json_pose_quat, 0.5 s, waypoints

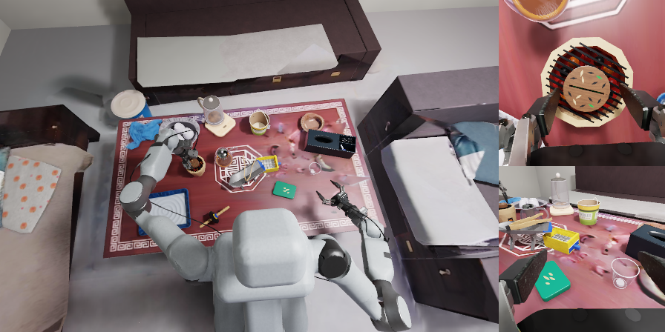R 339 -370 219, 82 51 -26, 53 -85 0, 100. L 558 335 114, -2 -17 -99, -100 9 1, 68. Camera 0 40 1411, 37 -2 -93, -7 -100 0
{"right": {"position": [0.339, -0.370, 0.219], "rotation": [0.168, -0.763, -0.219, -0.585], "gripper": 0.100}, "left": {"position": [0.558, 0.335, 0.114], "rotation": [0.067, 0.671, -0.736, 0.055], "gripper": 0.068}}

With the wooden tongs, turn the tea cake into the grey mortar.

{"right": {"position": [0.340, -0.370, 0.219], "rotation": [0.167, -0.763, -0.223, -0.584]}, "left": {"position": [0.548, 0.280, 0.160], "rotation": [0.066, 0.734, -0.651, 0.185], "gripper": 0.062}}
